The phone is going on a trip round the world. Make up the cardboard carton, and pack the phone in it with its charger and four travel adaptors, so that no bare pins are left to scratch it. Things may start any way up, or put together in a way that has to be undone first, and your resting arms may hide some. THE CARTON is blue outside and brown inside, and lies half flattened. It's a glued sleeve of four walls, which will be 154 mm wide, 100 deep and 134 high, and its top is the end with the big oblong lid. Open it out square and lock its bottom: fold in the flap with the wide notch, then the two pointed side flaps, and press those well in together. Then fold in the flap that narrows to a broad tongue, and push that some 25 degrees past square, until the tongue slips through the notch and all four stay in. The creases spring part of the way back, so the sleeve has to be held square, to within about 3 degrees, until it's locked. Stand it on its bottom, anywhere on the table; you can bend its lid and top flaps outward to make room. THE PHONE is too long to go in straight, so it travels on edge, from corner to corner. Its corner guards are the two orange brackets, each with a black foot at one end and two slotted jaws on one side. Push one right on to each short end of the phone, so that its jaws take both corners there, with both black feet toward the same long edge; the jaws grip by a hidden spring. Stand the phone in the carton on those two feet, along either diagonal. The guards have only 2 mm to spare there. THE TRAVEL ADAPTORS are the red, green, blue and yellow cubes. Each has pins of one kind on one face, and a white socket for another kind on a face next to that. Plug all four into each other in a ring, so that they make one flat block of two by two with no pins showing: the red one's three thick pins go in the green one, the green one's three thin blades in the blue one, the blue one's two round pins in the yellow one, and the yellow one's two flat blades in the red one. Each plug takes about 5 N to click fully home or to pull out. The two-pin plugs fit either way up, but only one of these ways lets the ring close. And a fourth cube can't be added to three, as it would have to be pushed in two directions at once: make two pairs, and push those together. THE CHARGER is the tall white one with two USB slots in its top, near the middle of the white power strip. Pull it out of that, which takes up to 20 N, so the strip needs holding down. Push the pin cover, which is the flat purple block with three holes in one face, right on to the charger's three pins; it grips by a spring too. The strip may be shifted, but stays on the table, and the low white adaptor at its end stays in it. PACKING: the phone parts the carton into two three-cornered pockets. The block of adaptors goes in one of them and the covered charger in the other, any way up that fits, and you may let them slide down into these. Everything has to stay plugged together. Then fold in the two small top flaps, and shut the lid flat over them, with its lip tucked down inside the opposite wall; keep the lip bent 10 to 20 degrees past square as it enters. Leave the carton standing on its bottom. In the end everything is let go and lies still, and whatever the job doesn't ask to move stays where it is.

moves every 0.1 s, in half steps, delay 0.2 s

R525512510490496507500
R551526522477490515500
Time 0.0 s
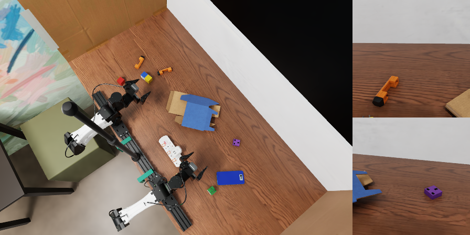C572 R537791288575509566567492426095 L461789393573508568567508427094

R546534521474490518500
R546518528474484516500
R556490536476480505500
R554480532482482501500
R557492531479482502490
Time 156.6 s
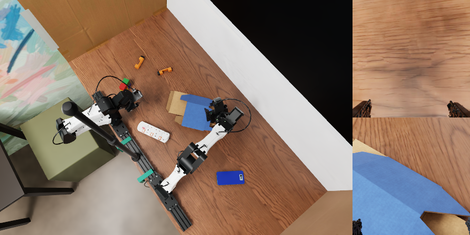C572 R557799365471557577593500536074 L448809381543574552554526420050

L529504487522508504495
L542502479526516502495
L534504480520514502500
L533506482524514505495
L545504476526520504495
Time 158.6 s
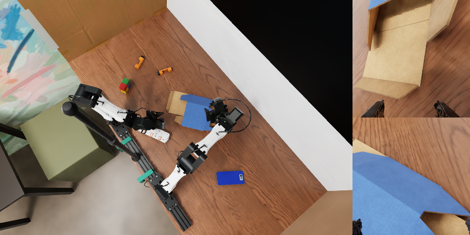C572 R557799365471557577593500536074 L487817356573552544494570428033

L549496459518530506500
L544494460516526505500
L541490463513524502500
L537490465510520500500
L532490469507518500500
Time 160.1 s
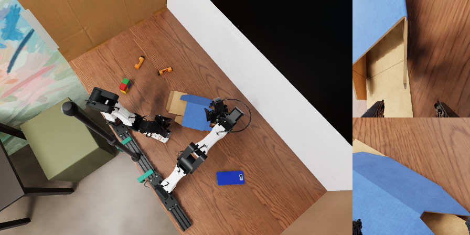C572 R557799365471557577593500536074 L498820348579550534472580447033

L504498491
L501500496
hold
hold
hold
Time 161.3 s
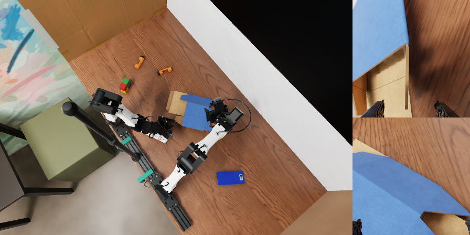C572 R557799365471557577593500536074 L503819346581549532472580447033

L545528523
L529520518
L513510512
L504500508
L504498508
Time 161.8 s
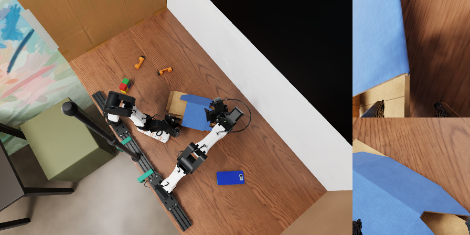C572 R557799365471557577593500536074 L512825350580550532471580447033

L503500510
L502500511
L501500508
L499502504
hold
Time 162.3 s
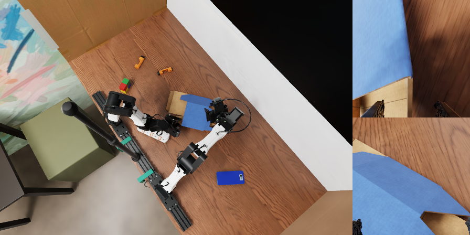C572 R557799365471557577593500536074 L513825350581550531471580447033

hold
L499500502500500500466
L499500502500500500466
L497500500500500500491
hold
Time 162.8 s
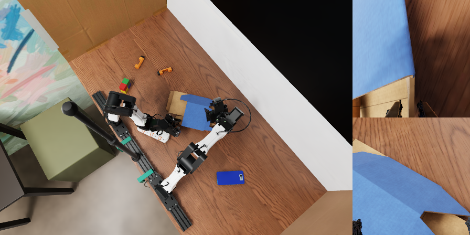C572 R557799365471557577593500536074 L513825351581550532472580447006

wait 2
L499496504484500505498
L500490510469500509498
L504480515454500509498
L503480512447500508498
L507482507443500508498
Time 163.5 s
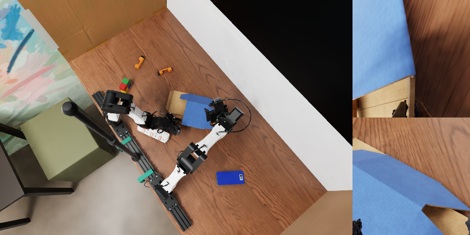C572 R557799365471557577593500536074 L513824353578555529468575442002

L508482503440502508498
L508484503440502508498
L507486500439504510498
L506490499439504510498
L504492498439504510498
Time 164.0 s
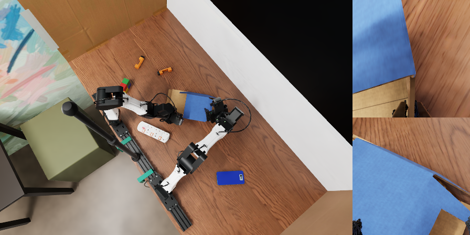C572 R557799365471557577593500536074 L514821359573567512465551421002

R486508505 L503494500439504510498
R471518509 L506496499440504511498
R459524512 L507498497445504512498
R455514514 L505500494451504509498
R455498517 L501502491460504508498
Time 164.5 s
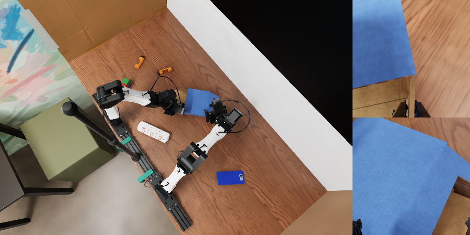C572 R556804365471557577594501535074 L515819364568572488464519409002

R465484514 L500502490468504507498
R475484511 L499502484476504505498
R479486512 L497502483484504505498
R479490512 L497502483488502503498
R477496511 L499502487490502503498
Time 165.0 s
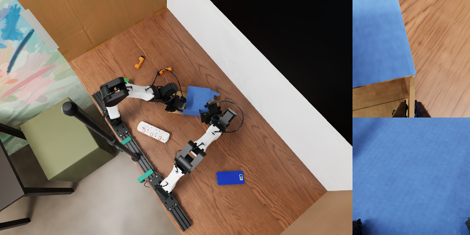C572 R550808366470558576594502535074 L516819365566571475463502407002

R477498511 L498504489490500503498
R481504509 L500504490492500504498
R484508508 L499504494495500504498
R485508507 L498502496
R484510505 L500504497
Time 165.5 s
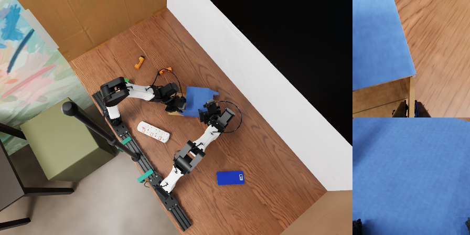C572 R549808367471556577594501535074 L516819364565570472462498407002

R484510505 L498504499
R484510505 L498504499
R484510505 L498504499
R484510505
R486508505
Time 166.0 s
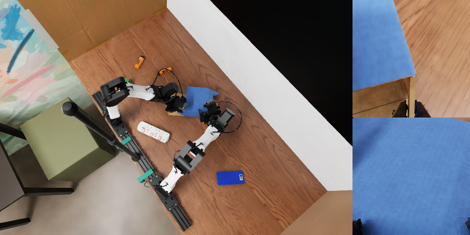C572 R549808367471556578594500535074 L516819364565570471462497408002

R493508503
R498508499
R501508498
R501508498
R501508498
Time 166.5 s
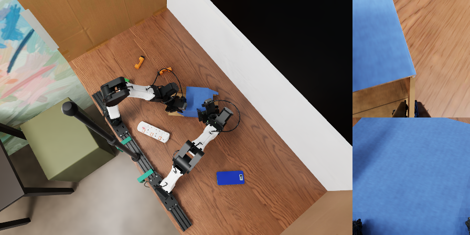C572 R547808368470556577593500536074 L516819364565570471462497408002

R501508498
R501506498
R501506498
R501506498
R501506498
R501506498
R501506498
R501506498 L499502502500500500520
R501506498 L499502502500500500520
R501506498 L502496501501500498513
R501506498 L504488498502502494500
R501506498 L504486498502502494500
R501506498 L503488500502502494500
R501506498 L511488495499492482500
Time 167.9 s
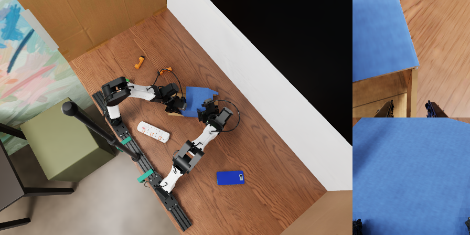C572 R547808368470556577593500536074 L515821364563572471463495407021

R501504498 L520488490495484469500
R501504498 L512496487487476471500
R501504498 L509502484480472473500
R501504498 L510506490480468473500
R501504498 L509520491478466476500
R501506498 L510526493477470481500
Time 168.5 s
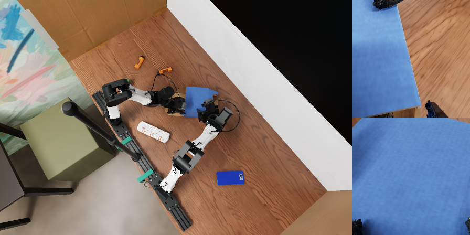C572 R547808368471556577593500536074 L521816363584550478473504404021

R501504498 L509524494477472484500
R501504498 L503524500483478493500
R501504498 L498524503488486503500
R501504498 L496520502493492507500
R501504498 L496518499496496505500
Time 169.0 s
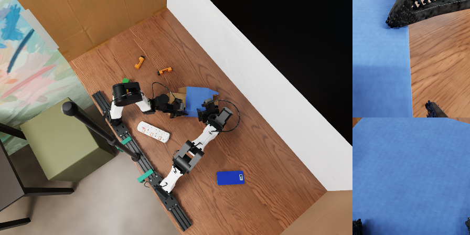C572 R547808368471556577593500536074 L524817362594532488488498401021

R501504498 L496516499498496506500
R501504498 L496518499498498506500
R501504498 L496514499499498504479
R501504498 L495514496499500504479
R501506498 L498510496499502502495
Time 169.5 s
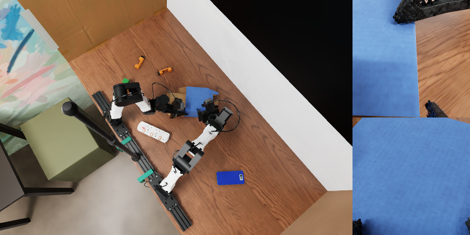C572 R547808368471556577593500536074 L524818362594533491492496400013

R501504498 L498508499
R501504498 L498508499
R501504498 L497508498
R506484512500498500500 L497508498
R511464523497496500500 L497508498
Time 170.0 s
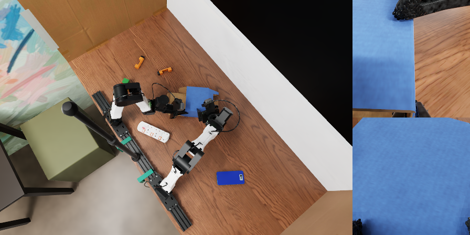C572 R547808368471556577593500535074 L524818362594533491492496400002

R507458510503490500485 L498508499
R502454494512484497485 L497508498
R486456468517478500477 L481508506500514503498
R470456449519474504484 L468508514500528503498
R462456433520472507478 L453508513503542502498
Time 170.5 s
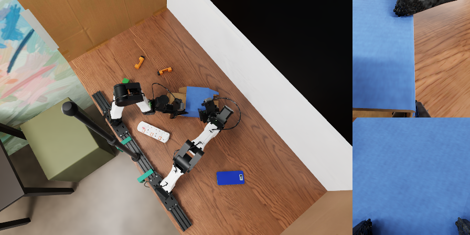C572 R546808366469562572592501539055 L524818362594533490491496400002

R460456429520472507485 L448504514504548501498
R463456431521472505478 L445504514507550500498
R466458431522472504484 L444504516508550499498
R476434445534472500478 L443502511510550497498
R482418460541476498485 L445502507511546495498
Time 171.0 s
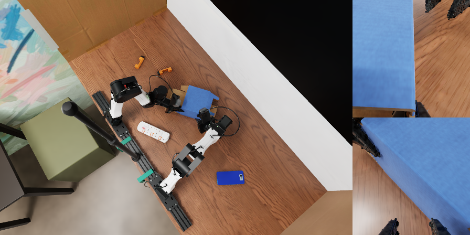C572 R537812350454562563585510552018 L517818365588533466466494406002

R490412480544482495500 L456502505511536491498
R500414500539488494500 L460502508513534489498
R508418513535496496500 L462504515514532491498
R513422519531500498500 L469502519515528489498
R515422521530502500500 L478504521519524484498
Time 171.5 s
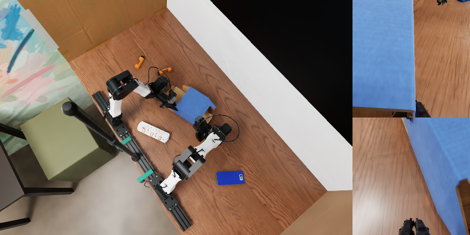C572 R532812339445560558576509564000 L508818366574533442441490420002

R515422521529504501500 L484504523521520481498
R515422521529504501500 L487504525523518482498
R513430519526504502500 L488506526525518483498
R509446519520502502500 L489506529525518483498
R504466515514500505500 L496506526525512483498
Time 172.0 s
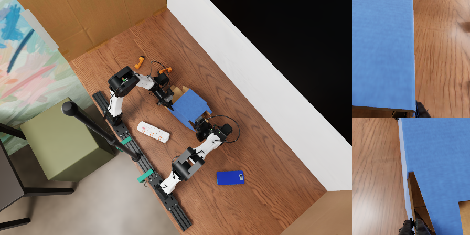C572 R532809339445558560576505564000 L503818367565531431430488429002

R501482508508500503500 L498506526526510482498
R501494506 L498506526525508486498
L500508527525506489498
L503508527524504490498
L503508527520502492498
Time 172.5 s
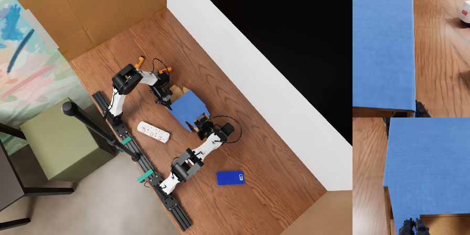C572 R533802342445551566577500564000 L500818367560529425424491436002

L506508526519500494498
L506508526519500494498
L504506522517500497498
L503506517513500499498
L501506513510500500498
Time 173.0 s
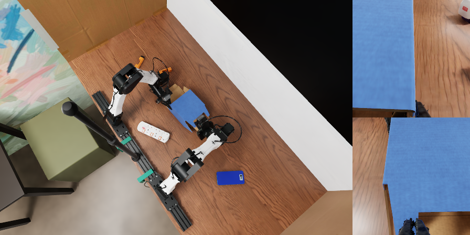C572 R533802342445551566577500564000 L500818368560530426423496436002

L499506509509500501498
L498506506506500502498
L499506504506500502498
L499506504506500502498
L499506504
L499506504
L499506504
L499506504
L499506504
L499506504
